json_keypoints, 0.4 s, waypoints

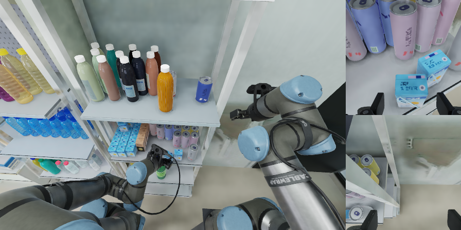R 371 -334 413, 47 1 -88, 2 -100 0, 88. L 313 20 111, 62 -33 -71, -47 -88 0, 70. Camera -72 -26 892, 68 2 -73, 5 -100 2
{"right": {"points": [314.0, -335.2, 518.8, 369.4, -279.9, 413.1, 371.6, -387.4, 412.8]}, "left": {"points": [237.7, 60.0, 195.5, 291.6, -19.2, 110.4, 333.7, 60.1, 110.7]}}

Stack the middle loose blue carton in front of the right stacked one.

{"left": {"points": [235.9, 58.2, 189.4, 289.7, -21.2, 104.5, 331.8, 57.9, 104.6]}}
